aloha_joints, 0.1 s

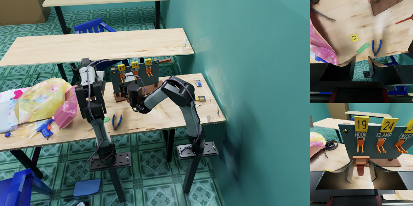R joints 54 111 57 53 41 -1, 390 112 170, 98 21 -1, 21 -98 3, 50. L joints 11 91 79 -60 8 23, 319 280 157, 33 -8 -94, -23 -97 0, 42. Camera -539 74 974, 69 -10 -72, -14 -99 0
[0.184, 1.589, 1.377, -1.040, 0.131, 0.393, 0.48, 0.939, 1.944, 0.991, 0.931, 0.724, -0.021, 0.57]

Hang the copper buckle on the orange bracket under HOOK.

[0.188, 1.591, 1.383, -1.039, 0.122, 0.397, 0.48, 0.926, 1.946, 1.023, 0.914, 0.701, 0.002, 0.42]
